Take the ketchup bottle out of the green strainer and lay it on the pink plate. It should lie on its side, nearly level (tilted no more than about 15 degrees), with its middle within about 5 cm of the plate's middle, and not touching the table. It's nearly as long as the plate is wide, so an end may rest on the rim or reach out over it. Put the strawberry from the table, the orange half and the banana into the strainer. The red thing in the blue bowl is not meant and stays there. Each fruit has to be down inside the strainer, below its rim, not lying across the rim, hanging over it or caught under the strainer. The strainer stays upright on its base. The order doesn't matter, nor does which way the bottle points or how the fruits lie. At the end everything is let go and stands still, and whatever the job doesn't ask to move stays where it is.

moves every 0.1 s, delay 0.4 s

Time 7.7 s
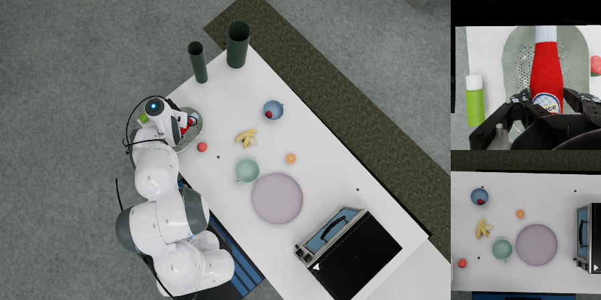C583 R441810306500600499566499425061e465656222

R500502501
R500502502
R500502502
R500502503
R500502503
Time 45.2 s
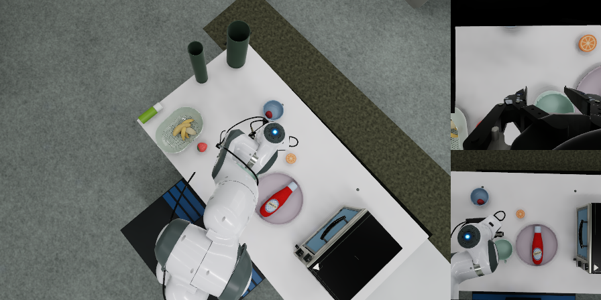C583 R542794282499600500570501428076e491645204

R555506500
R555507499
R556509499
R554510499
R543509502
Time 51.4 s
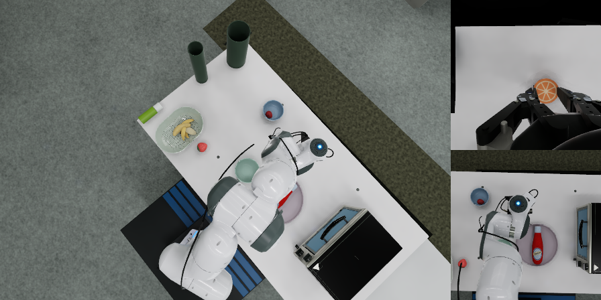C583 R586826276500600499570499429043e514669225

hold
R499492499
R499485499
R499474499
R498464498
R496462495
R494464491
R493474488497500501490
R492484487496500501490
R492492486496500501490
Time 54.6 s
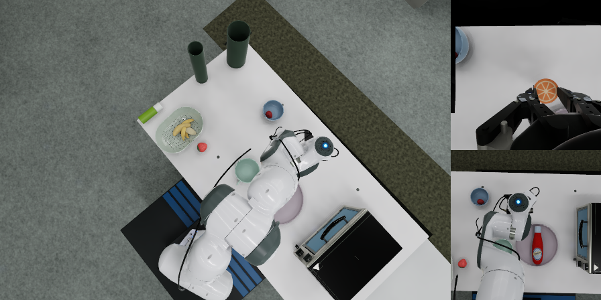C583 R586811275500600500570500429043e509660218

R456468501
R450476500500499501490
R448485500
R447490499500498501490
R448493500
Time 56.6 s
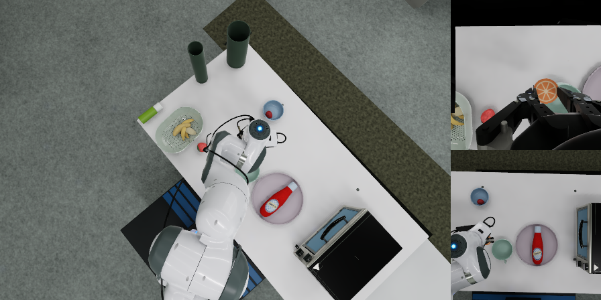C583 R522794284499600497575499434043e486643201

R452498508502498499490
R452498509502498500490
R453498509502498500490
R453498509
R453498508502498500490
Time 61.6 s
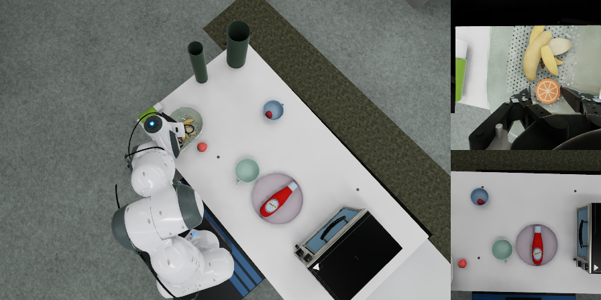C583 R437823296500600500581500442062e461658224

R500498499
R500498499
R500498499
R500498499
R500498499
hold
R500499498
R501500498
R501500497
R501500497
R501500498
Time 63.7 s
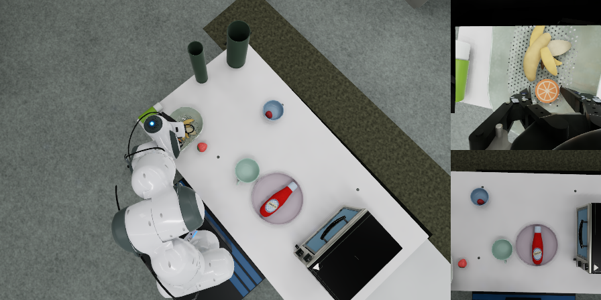C583 R437819297500600501581501441062e463656221

R516464491498515500500
R520475490499522500500
R522483490499526500500
R523489490499528500500
R524491490498528500500
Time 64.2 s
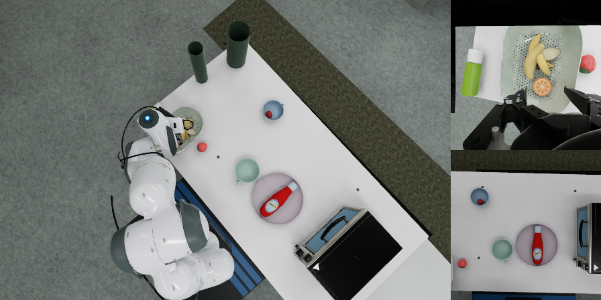C583 R440802297500600501578500438076e466649212

R524493491498529500500
R524494492498529500500
R524496492499529500500
R524497492499529501500
R524498492499529501500
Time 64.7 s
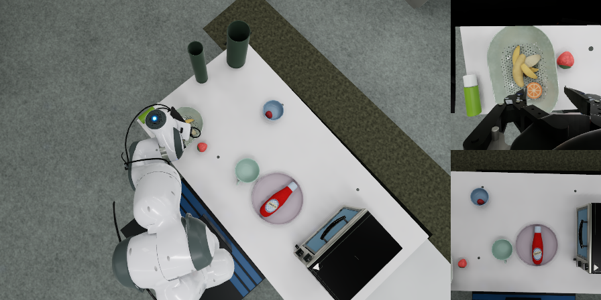C583 R449797294501600501552500415076e469645205

R524499494499529501500
R524500495500529500500
R523501496500530500500
R523503496500530500500
R523504497501529500500
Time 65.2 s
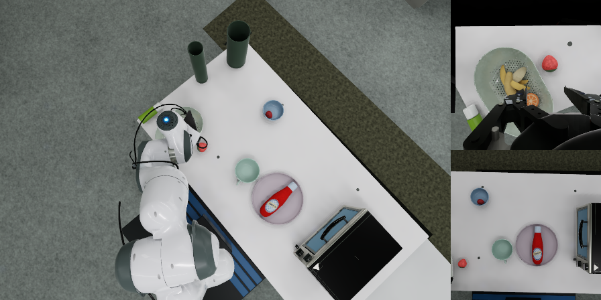C583 R458796292500600500524500403076e471644203

R521507498501528501500
R518508500501525501500
R514508501501522500500
R510509503501517500500
R506510505502512500500
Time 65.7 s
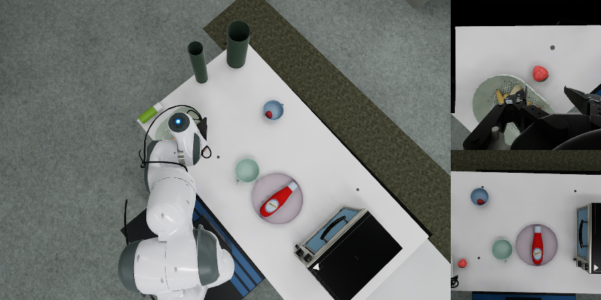C583 R467797290501600499490499401076e473643202

R505512505502509500500
R505513506501508500500
R506514506501508500500
R506513507501507500500
R505511508501506499500
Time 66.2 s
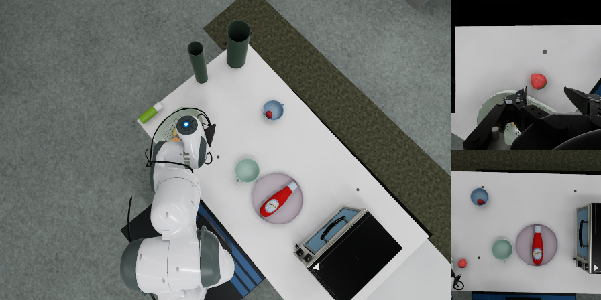C583 R471799288500600499472499404076e474643202

R503509508501505499500
R502507508501504499500
R502506508501503500500
R502505508
R502505508
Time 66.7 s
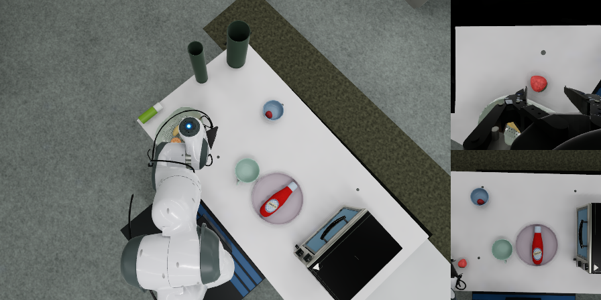C583 R472802288500600499467499406076e474644204

R502505507
R501504506
R500502505
R499500504
R498499502
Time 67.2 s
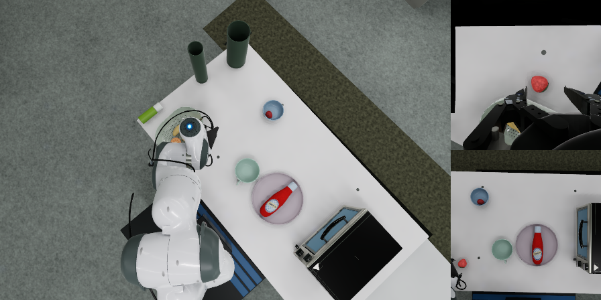C583 R472803288500600499465499406076e474644205

R498499501
R498499499
hold
hold
R500499498
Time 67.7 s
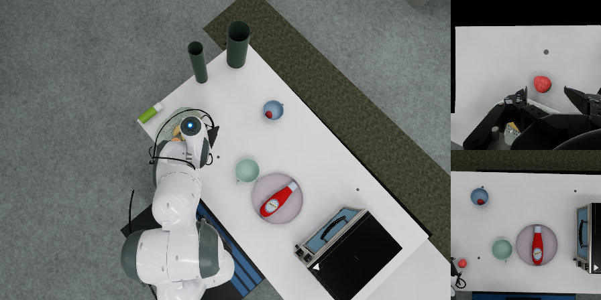C583 R472803290500600500465500407076e473645206

R501499498
R500499498
hold
R500499498
R500499498
R500507498
R499514497
R499526497
R498536498
R498542500
R498544501
R498538503
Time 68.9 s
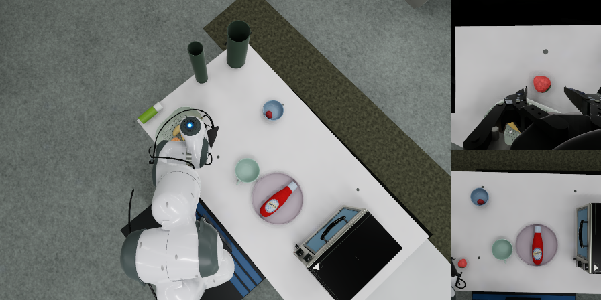C583 R472806289500600499463499407076e472647209

R499532505
R500525507
R500521508502498501500
R500514508502498501500
R500509508502498501500
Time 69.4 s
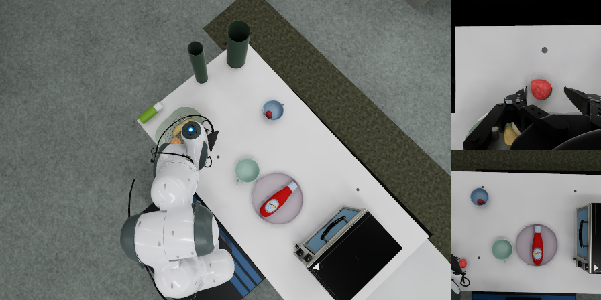C583 R472819287501600498463498407076e470651216

R499505507502497501500
R499503507502497501500
R499503506502498501500
R500503505
R500502503501499500460
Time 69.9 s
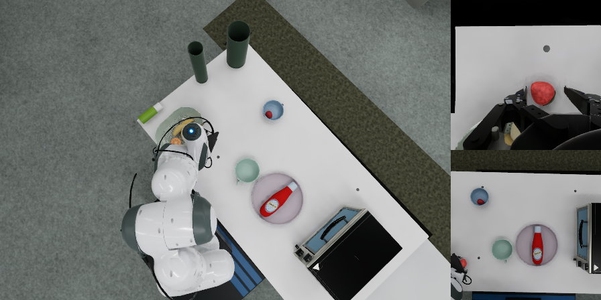C583 R472823287501600498463499407076e469654220

R500502502500499500460
R499501501500499500460
R499500500500500500460
R500499500500500500460
R500499499500500500460
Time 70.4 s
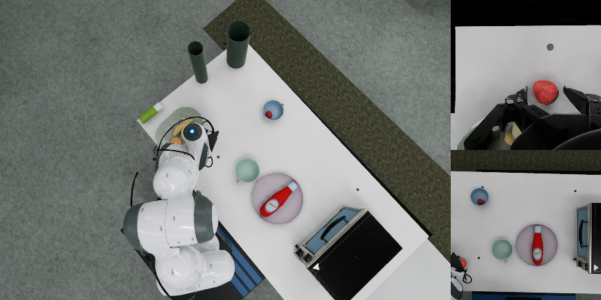C583 R472824289500600500465500406063e470655221

R500499499500500500460
R500499499500500500460
R500499499500500500460
hold
hold
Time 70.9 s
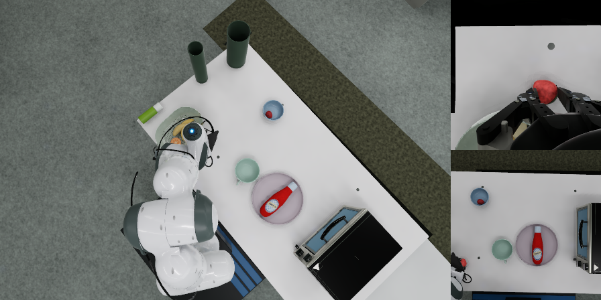C583 R472824289500600500465500406042e470655221

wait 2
R500492499
R500486499
R500474499
R501465498
R502462494
R502463491
R502474489
R502484487497500498490
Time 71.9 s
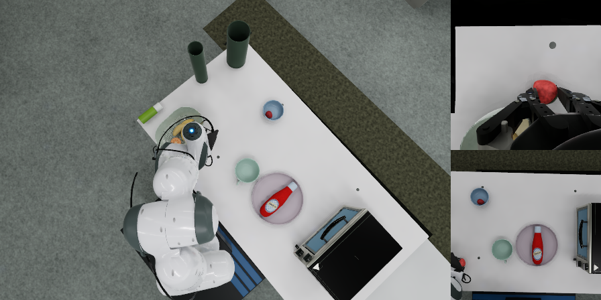C583 R471819291499600501465501406042e470653218

R503492487497501498490
R503496488497501498490
R503496489497501498490
R503496490498501498490
R502496493
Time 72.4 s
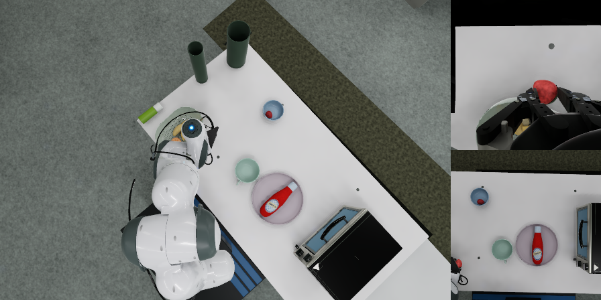C583 R471812292498600502465501406042e471649213

R501496495
R501497497
R501498499
hold
hold
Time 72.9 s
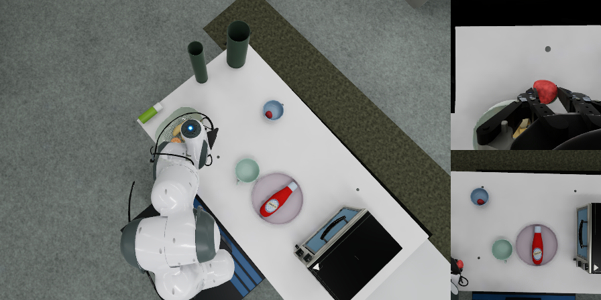C583 R472812289500600500465500406042e471648212

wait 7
R499492501
R499482501
R493469503
R488458505
R477457508
R469460510
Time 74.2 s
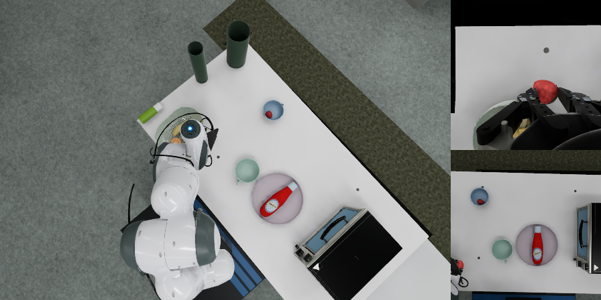C583 R472810289500600500465500406042e472647210

R462470512
R458478514
R456487516
R454492517
R454498518
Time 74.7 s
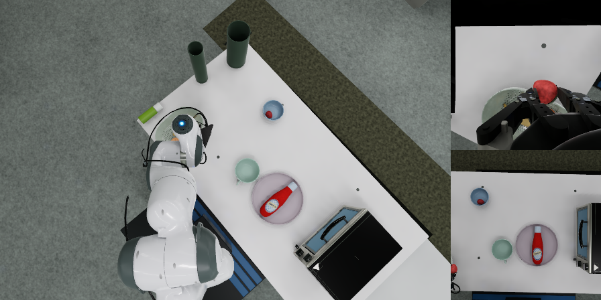C583 R463796292500600500465500406042e472644203

R453503520
R454509521
R453514522
R455521521
R456526521
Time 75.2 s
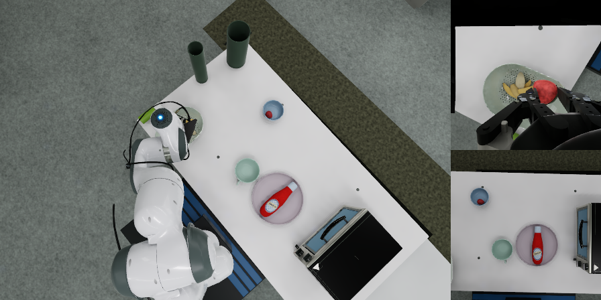C583 R448792295500600501465501406042e468644203

R462535519
R466541518
R476545515
R482545515
R486541513
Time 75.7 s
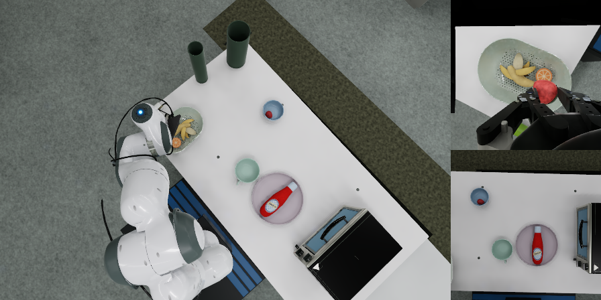C583 R433797300501600500465500406042e462649210

R488529512
R488523511501501503490
R488519510501501503490
R488518509501501503490
R488518508501501503490
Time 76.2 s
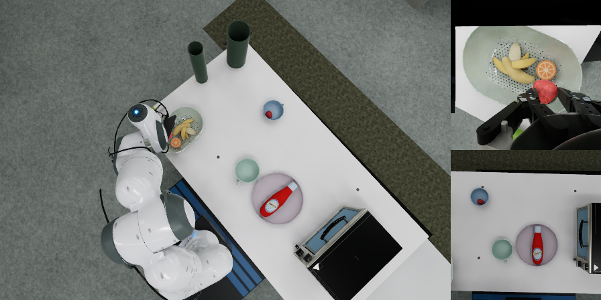C583 R429811301503600499466500406042e456656218

R489516508501502503490
R489515508501502503490
R489515508501502504490
R488516508502502504490
R488516508501502504490
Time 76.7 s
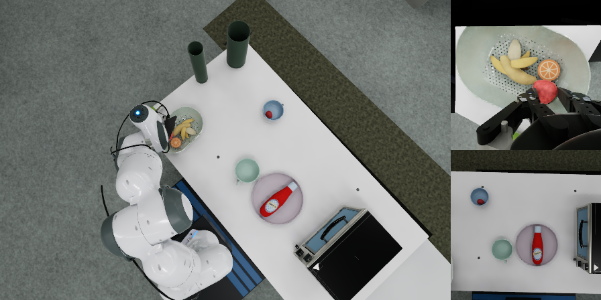C583 R429815301503600498466500406042e455658221

R489514507501501504490
R489511507501501504490
R489508508501501504490
R489506508501501504490
R489506508501501504519
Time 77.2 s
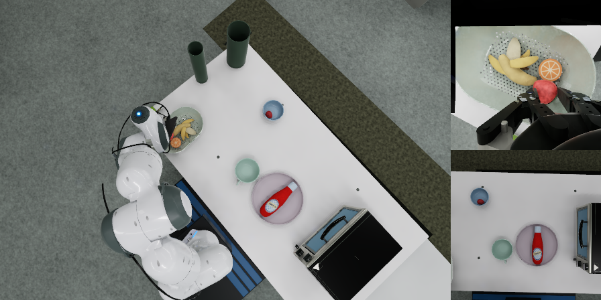C583 R429818302503600498466500406042e454660222

R489506507501501504519
R492506506501501503518
R495505504501500502512
R498503503
hold
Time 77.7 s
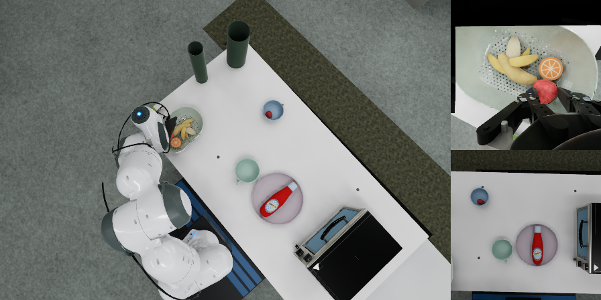C583 R427819303501600499465500406053e454661223

hold
hold
hold
R500499498
R500499498
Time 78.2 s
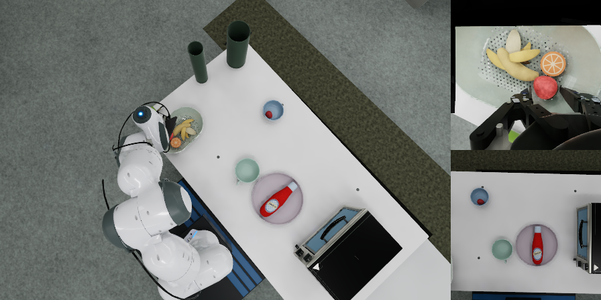C583 R426820304500600500465500406060e454662224

R500499498
R501499498
R501499498
R501499498
R501499498
R501499498
R501499498
R501499498
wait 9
R500491501
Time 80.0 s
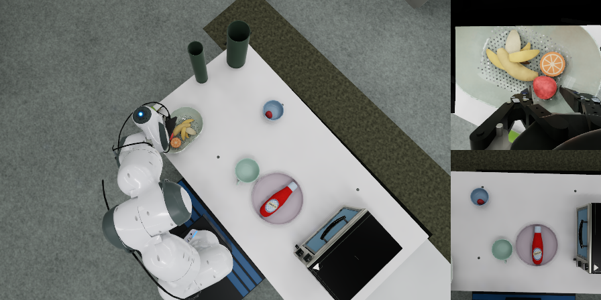C583 R426820303500600500465500406060e454661224

R500481501
R500467500
R501456498
R503450495498500499528
R505447494498500498528
R506448493498500498526
R507449493498500497516
R508450493498500497506
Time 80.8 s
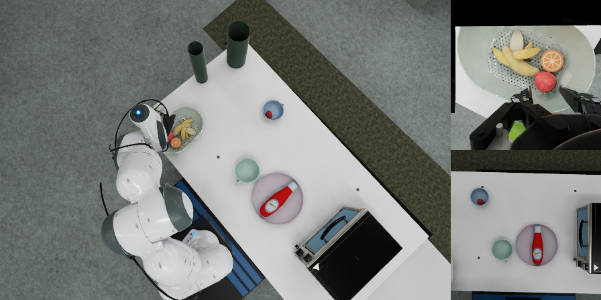C583 R425810305498600502465501406062e456657220

R509451494498500497500
R509456495498501497500
R509460496498501496500
R508474497498501496500
R508486499498501496500
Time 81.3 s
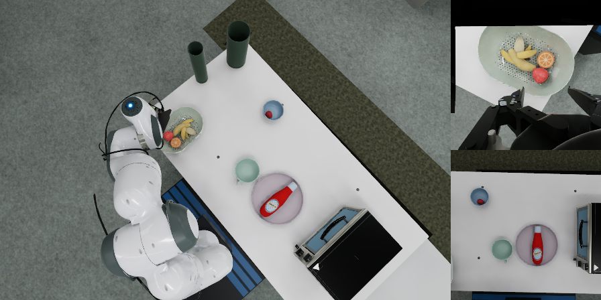C583 R424789304497600501465500406088e461649210

R507495500499501496500
R508499501499501496500
R508500501499501496500
R508500501498501496500
R506500501499501497500
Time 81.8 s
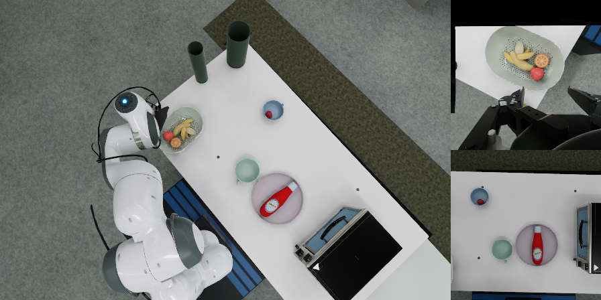C583 R424781303497600501466500406088e463646205

R503499503
R500500503
R499501503
R499502502
R500502502
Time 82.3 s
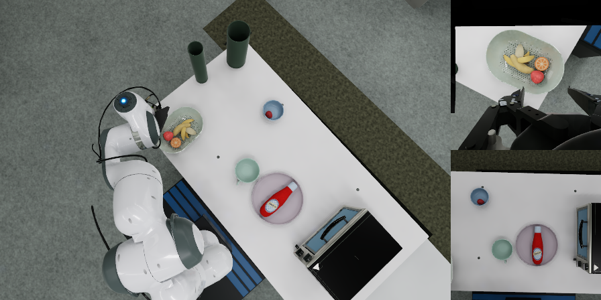C583 R426781303500600500465500406088e463646205

R500502501
hold
hold
hold
hold
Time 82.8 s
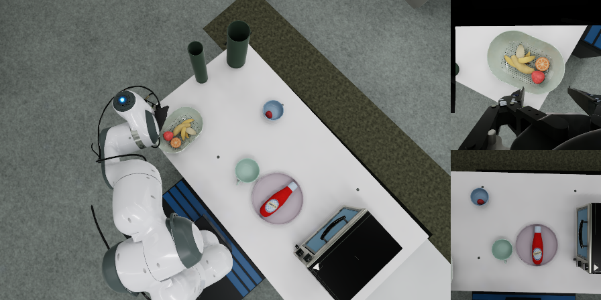C583 R426781303500600500465500406088e463646205

hold
hold
hold
hold
hold
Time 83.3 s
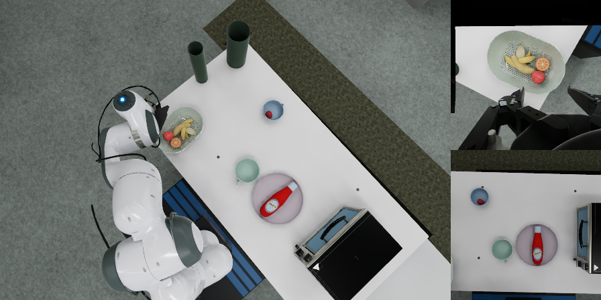C583 R426781304500600500465500406088e463646205

hold
hold
hold
hold
hold
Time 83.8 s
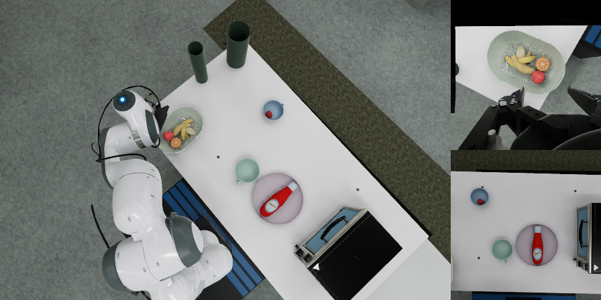C583 R426781304500600500465500406088e463646205

done
